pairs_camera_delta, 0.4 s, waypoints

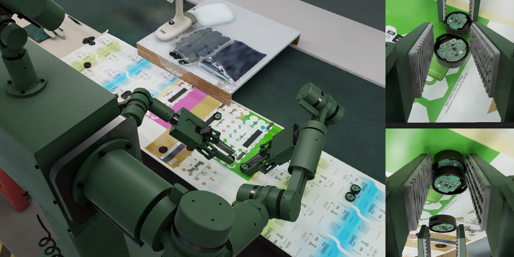R 187 126 1239, -53 48 70, -22 72 -65, 28. L 117 88 1231, 78 53 33, -21 73 -66, 29. Camera 1022, 0 -67 -74

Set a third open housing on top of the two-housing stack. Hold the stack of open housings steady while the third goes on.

R: position x=+0 y=+0 z=+0 rotation rx=+0.0 ry=+0.0 rz=-0.1 grip=-1 | L: position x=+5 y=+8 z=-7 rotation rx=-0.1 ry=+0.0 rz=+0.0 grip=-5
